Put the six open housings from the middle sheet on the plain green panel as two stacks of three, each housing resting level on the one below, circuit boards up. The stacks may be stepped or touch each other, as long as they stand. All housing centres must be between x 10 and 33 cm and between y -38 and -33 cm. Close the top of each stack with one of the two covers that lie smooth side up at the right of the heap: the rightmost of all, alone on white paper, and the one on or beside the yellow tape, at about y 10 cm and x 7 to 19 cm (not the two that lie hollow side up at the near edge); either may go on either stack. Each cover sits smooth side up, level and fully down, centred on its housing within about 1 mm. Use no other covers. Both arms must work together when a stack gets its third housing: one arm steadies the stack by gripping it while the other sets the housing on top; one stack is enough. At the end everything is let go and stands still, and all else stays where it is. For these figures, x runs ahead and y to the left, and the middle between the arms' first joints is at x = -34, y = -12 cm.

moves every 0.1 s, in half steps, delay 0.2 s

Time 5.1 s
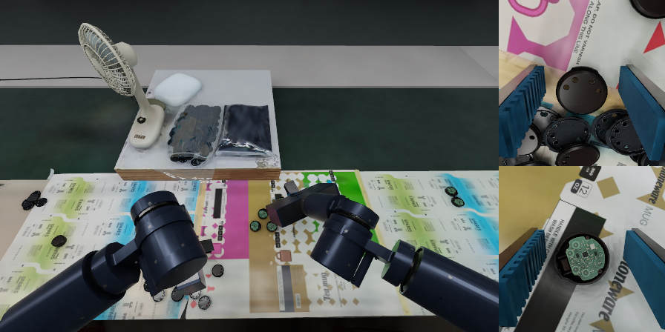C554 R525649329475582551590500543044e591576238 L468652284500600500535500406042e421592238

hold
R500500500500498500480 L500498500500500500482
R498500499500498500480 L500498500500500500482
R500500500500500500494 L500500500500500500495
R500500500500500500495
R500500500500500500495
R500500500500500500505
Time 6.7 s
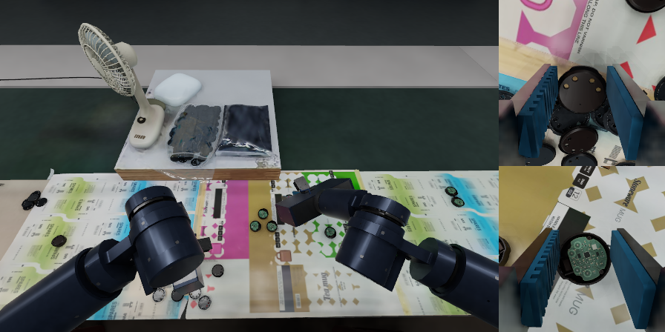C554 R531639326473582551589501546028e606581241 L468647284499600499536500407028e423590239

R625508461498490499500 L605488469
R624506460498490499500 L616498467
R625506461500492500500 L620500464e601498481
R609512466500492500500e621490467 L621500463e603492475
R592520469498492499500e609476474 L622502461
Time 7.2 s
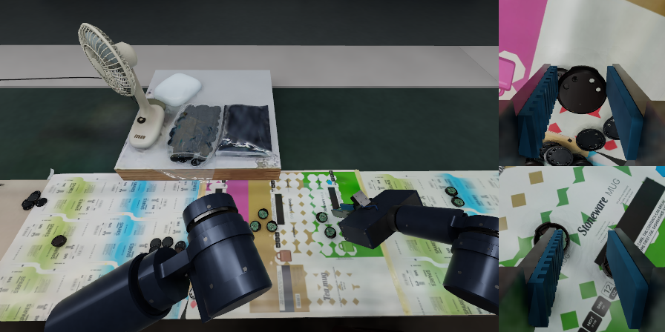C554 R564639316468581549584500555024e638592235 L493640277499600500536500407028e440587240

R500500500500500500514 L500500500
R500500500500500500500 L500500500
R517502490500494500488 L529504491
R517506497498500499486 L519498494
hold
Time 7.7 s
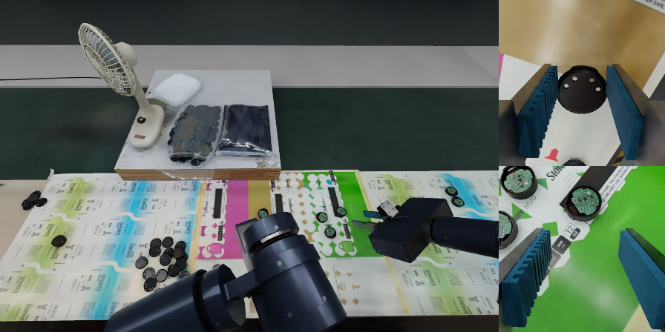C554 R576641311466582547581500559033e654590231 L508641272499600499536500407028e454585237

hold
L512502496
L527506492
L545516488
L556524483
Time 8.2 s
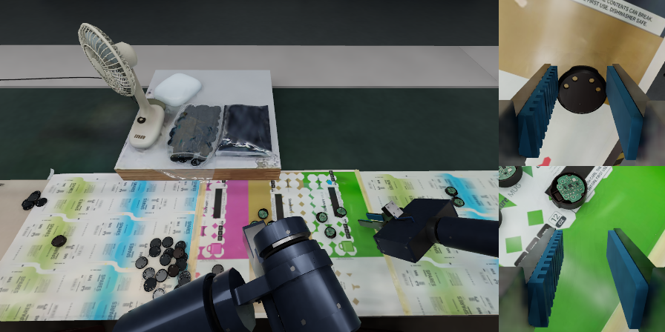C554 R578641311467582546581500558025e655590230 L511641271499600499536500407028e456585236

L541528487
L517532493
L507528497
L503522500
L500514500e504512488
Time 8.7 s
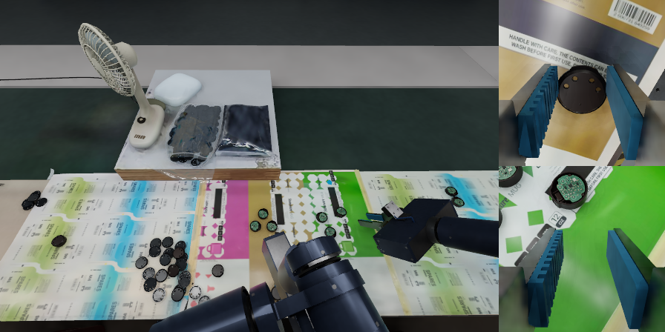C554 R578641311467582546581500558025e655590230 L520648268499600499536500407028e463583234

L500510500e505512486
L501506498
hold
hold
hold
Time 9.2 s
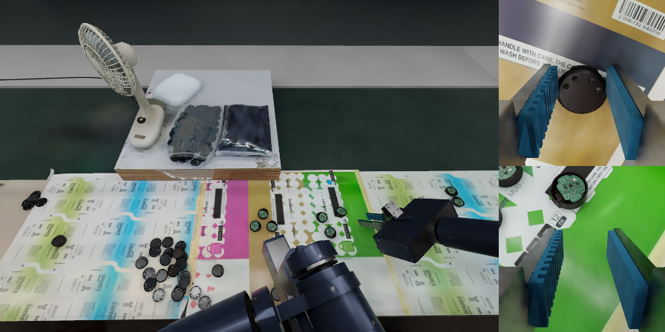C554 R578641311467582546581500558025e654590230 L520651268499600500536500407028e463585232

R485500504497502498519 L500500500500500500515
R471502507492504494519 L500498500500500500515
R439504514484506489500
R413506520477508484500e383442584
R410500517479508485500e377436570 L500484500
R422498517482506487500 L500466500
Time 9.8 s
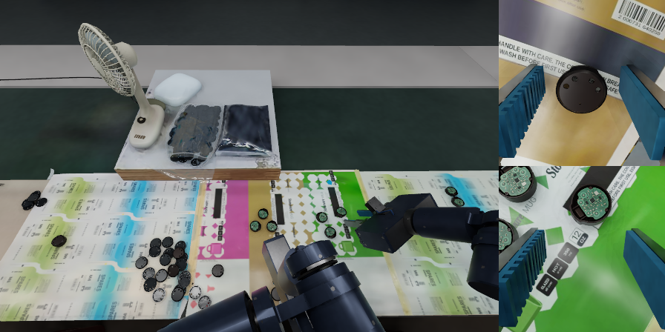C554 R568643313474588539583500555044e643586238 L520651268499600500536500407043e463585232

R448500512486504492500 L482450502501498498500
R462498505491502496500 L463440504501496498500
R482500502 L424458510502490497500
R494498501 L396474515505486493500
L380486514505484493500
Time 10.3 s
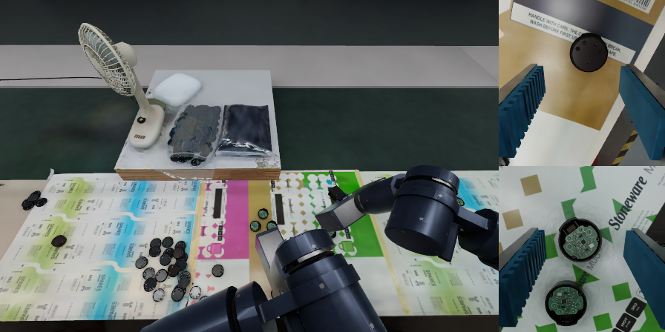C554 R553644316483595527586500551044e618574249 L514640269501600500538500407043e459586233

L379488513503484492500
L379488513502486494500
L380486514503486495500
Re493508495 L389488512505486493500
Re493508495 L397488511503486495500e406506495
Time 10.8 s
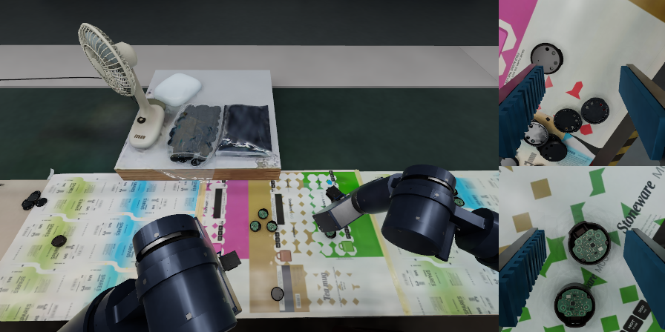C554 R552644316483595527586501552044e617574249 L483635273508600505550500414043e436597232

L427492510502490497500e423496502
L453494508502494497500
L479496502
L496500499
hold
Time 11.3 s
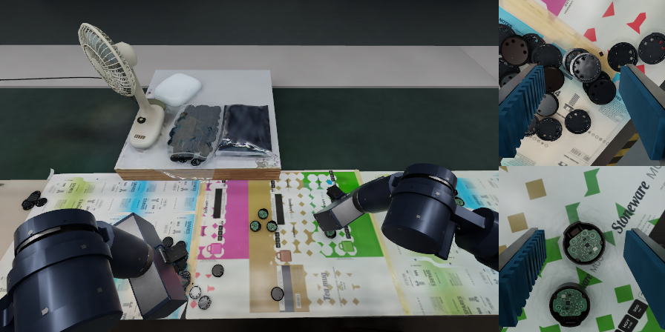C554 R553643316484595527586500552044e617574248 L463633276511599508559500419043e419599230

hold
hold
R499512504
R499522509500500497500
R497522505
R497522500
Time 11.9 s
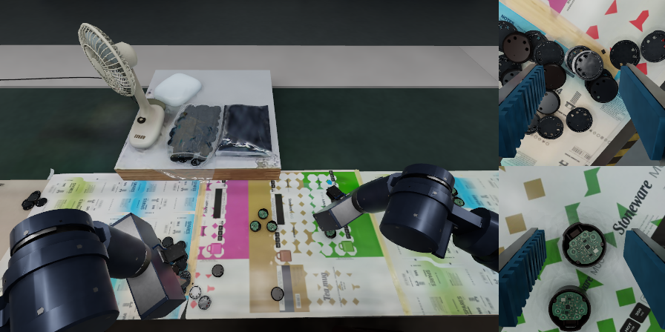C554 R553645317484595527586500551044e616575248 L462633276511599508559500419043e419599230

R500518500
R500512500
R500506500
hold
hold
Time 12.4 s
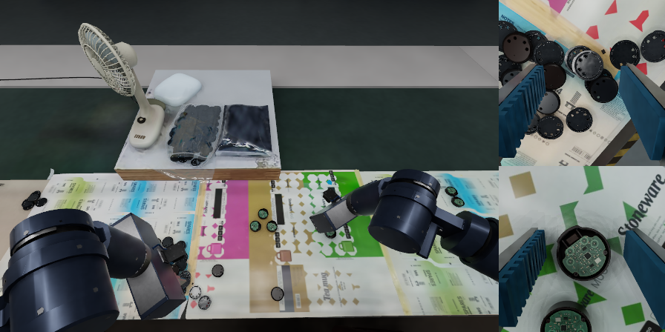C554 R553650317484595526586500551044e614576247 L462633276511599508559500419043e419599230

hold
R500500500500500500480
R500500500500500500480
R500500500500500500494
R500500500500500500495
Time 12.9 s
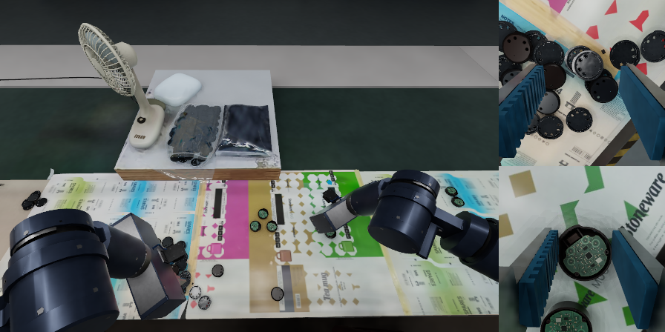C554 R553650317484595526586500551029e614576247 L462633276511599508559500419043e419599230

R500500500500500500495
R500500500500500500505
hold
R500482500
R498466499
R523456494
R547452489500498500500
R584474481500494500500
R612494473500490500500
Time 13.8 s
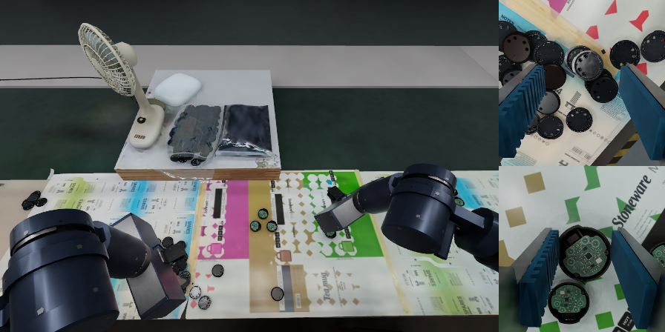C554 R555643315484595526585500552029e619575248 L462633276511599508559500419043e419599230

R606512474500492500500
R588520479500494500500
R555530487
R523536494
R507530497
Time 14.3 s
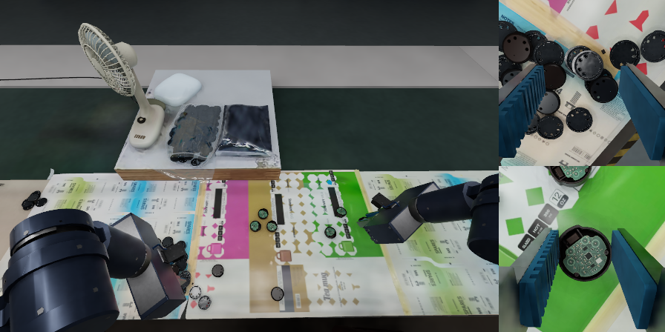C554 R579643310482595526581499558029e642580244 L462633276511599508559500419043e419599230

R501524498e513490502
R500518500e514484508
R503510502
R502504501
hold
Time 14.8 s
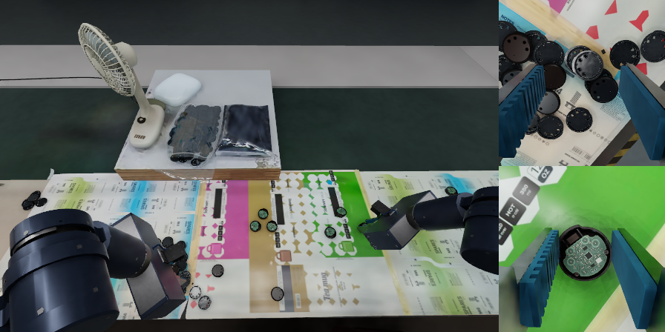C554 R580650309482595525581499559029e645581242 L462633276511599508559500419043e419599230

hold
hold
R500500500500500500515
R500500500500500500515
hold
hold
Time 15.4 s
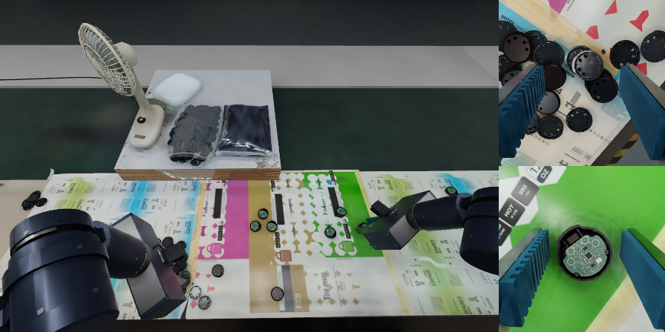C554 R581650309482595526581499559042e645581242 L462633276511599508559500419043e419599230

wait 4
R500486500
R500470500
R480456501
R461448500502498501500
R424468500504492505500
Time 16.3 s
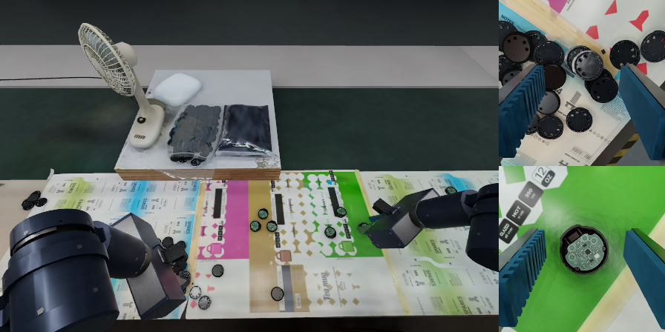C554 R580646309483595525581499558044e644579243 L462633276511599508559500419043e419599230

R395488500505490506500
R382496498507490505500
R381500499507490505500
R379500498505490506500
R379500498505490506500
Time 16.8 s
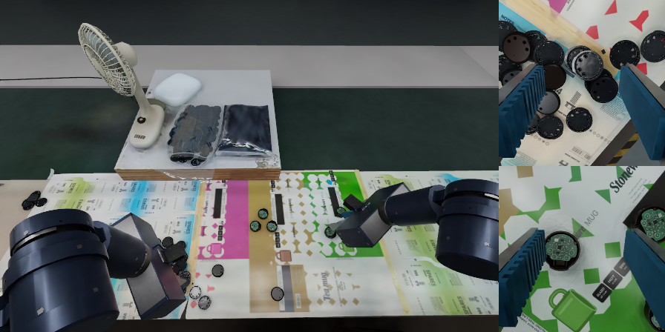C554 R556640309477593527577501564044e630576247 L462633276511599508559500419043e419599230

R379500498507490505500
R379500498505490503500
R403502498505492503500
R425502496505494503500
R458512497
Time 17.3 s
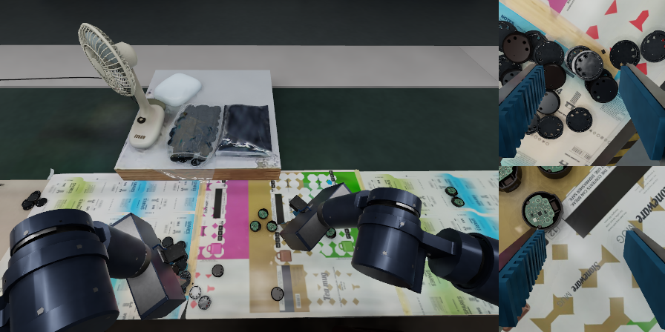C554 R525641309470591530571500570044e607573247 L462633276511599508559500419043e419599230

R482518497
R494512498
hold
hold
hold
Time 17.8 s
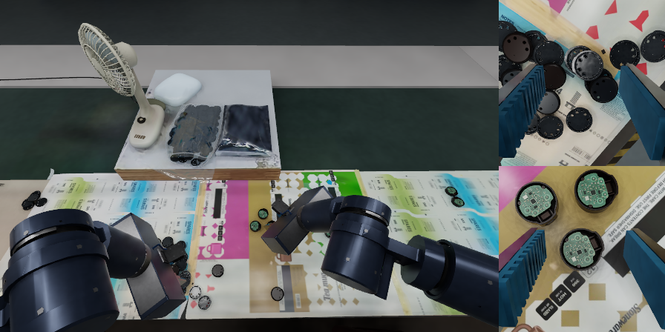C554 R517643309469590531570499571044e598572244 L462633276511599508559500419043e419599230

R496510502
R490520503
R492522501
R496522499
R498516499
R500512500e499492504
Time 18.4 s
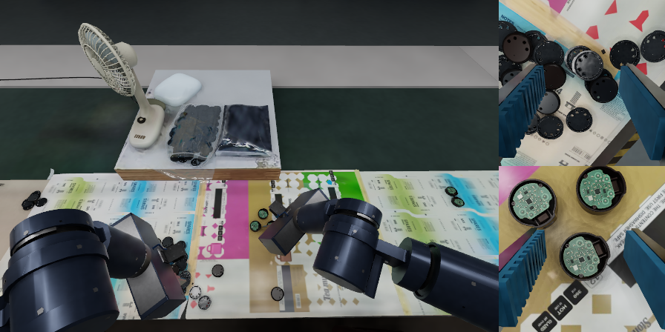C554 R516647310469590531570499571044e595572243 L462633276511599508559500419043e419599230

R500506500e503490507
hold
hold
hold
R500500500499500502480
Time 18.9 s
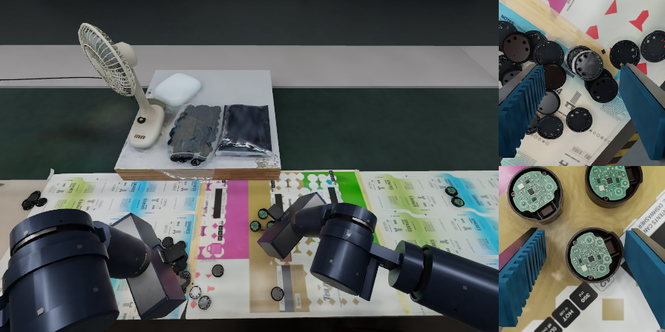C554 R515650309469590531570500572044e595572243 L462633276511599508559500419043e419599230

R500500500499500502480
R500500500500500500494
R500500500500500500495
R500500500500500500495
R500500500500500500505
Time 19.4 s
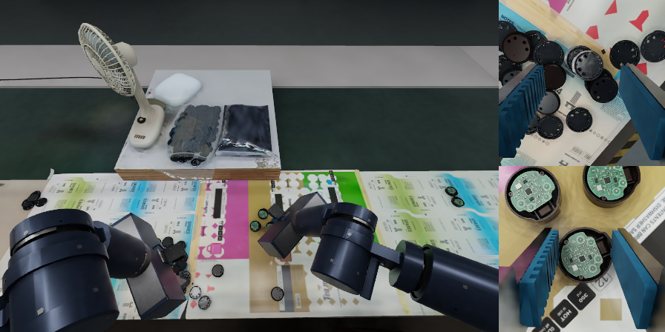C554 R515650309468590531570500572029e596571244 L462633276511599508559500419043e419599230

hold
R500484500
R500468500
R523456499
R544452497500504500500
R582472494500510500500
R608492488500512500500
R623502488500512497500
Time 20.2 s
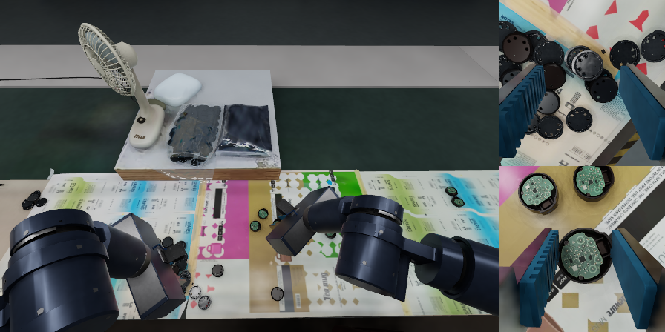C554 R522640307468590531571501570029e606571247 L462633276511599508559500419043e419599230

R622504486501512498500
R624504484500514500500e601548468
R624504484498514499500e593546458
R622504483500512500500
R621504484500512500500
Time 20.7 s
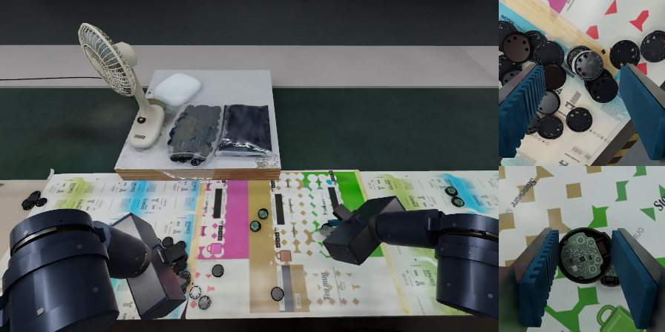C554 R553639304472590534579501561029e635580244 L462633276511599508559500419043e419599230

R608506485498512499500
R594504488500512500500
R561506496500508500500
R531510505
R509512509
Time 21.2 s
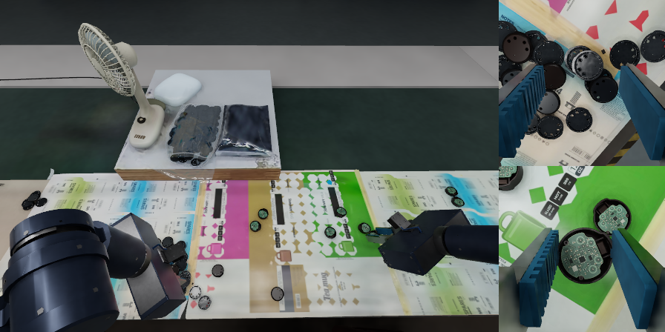C554 R581640300476590537585501553029e656585235 L462633276511599508559500419043e419599230

R496512512
R493510510
R494506508
R498504503
hold
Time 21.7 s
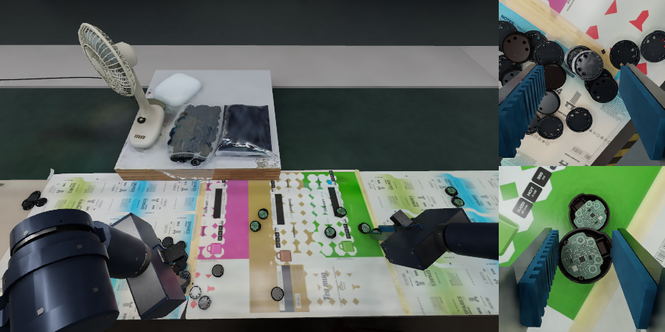C554 R584643303477590537586501552029e657585234 L462633276511599508559500419043e419599230

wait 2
R492504511
R485508521501502498500
R484512523
R482514522
R487512515
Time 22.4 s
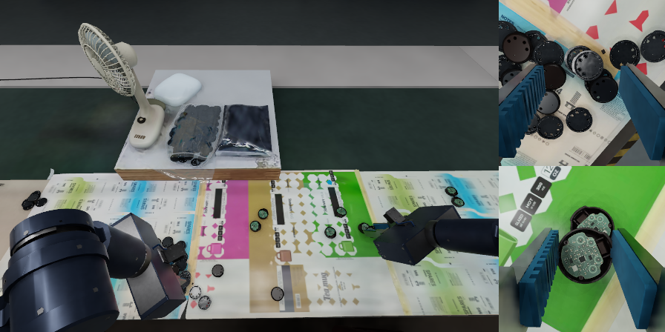C554 R581645306477590537586500551029e654585235 L462633276511599508559500419043e419599230

R493512507
R496510502
R500508500
R500504500
hold
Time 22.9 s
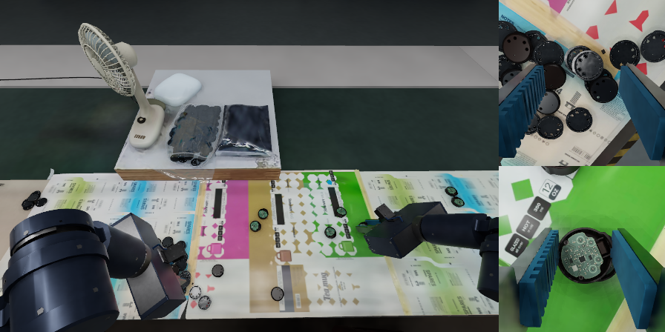C554 R579647309477590538586500551029e651585237 L462633276511599508559500419043e419599230

hold
hold
R500500500500500500515
R500500500500500500515
hold
hold
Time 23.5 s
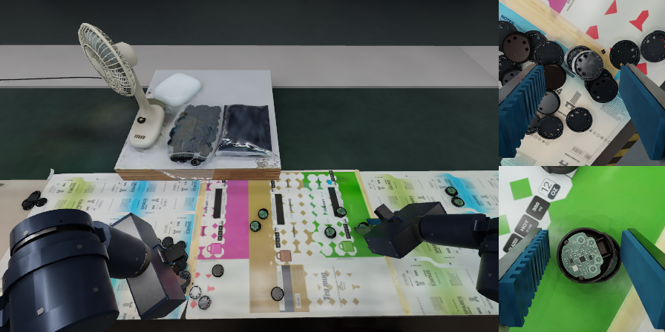C554 R579648309478590538586500551042e651585237 L462633276511599508559500419043e419599230

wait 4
R500486500
R500470500
R480464498489508495500
R459462493477514491500
R428476488463522484500
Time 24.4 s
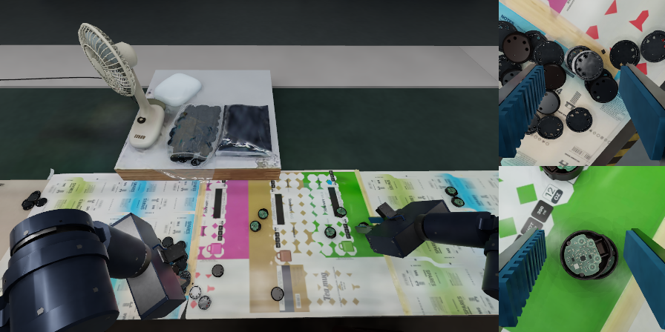C554 R578644309479591537587500550044e647583239 L462633276511599508559500419043e419599230

R407494483450532477500
R417502486458526483500e304432522
R433504487471518489500e314432487
R464516489485508494500
R479518495
